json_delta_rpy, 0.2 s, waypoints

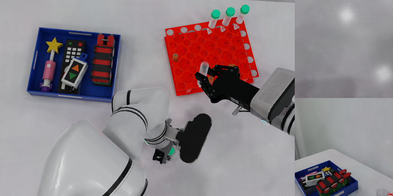R 440 -91 166, 58 68 -44, 75 -66 -5, 16. L 296 -24 19, -8 -22 -97, -89 46 -3, 34. Camera 172 31 932, 27 0 -96, 0 -100 0

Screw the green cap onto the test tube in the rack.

{"right": {"position": {"x": 0.1, "y": -0.1, "z": 0.1}, "grip": 0.00}, "left": {"position": {"x": -2.1, "y": -0.2, "z": -3.5}, "rotation": {"roll": 0.0, "pitch": 0.1, "yaw": -0.5}, "grip": 0.00}}
